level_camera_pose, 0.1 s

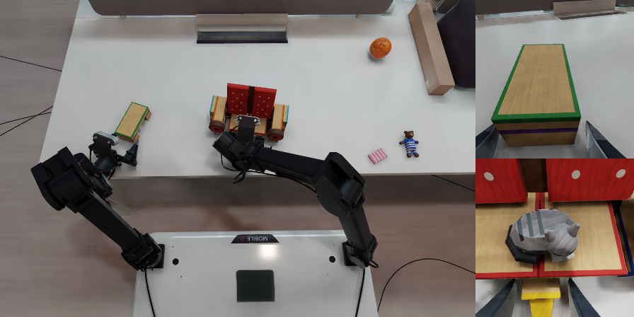R 34 879 417, 11 70 71, 99 1 -17, 49. L -376 887 415, 34 26 90, 93 0 -35, 80. Camera 907, 1 93 36, 100 -1 0
R509720354511570571599501483049 L406722354534526590593500465080

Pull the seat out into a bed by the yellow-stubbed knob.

R508721354510571570599500485049 L406722355533526591594501466081
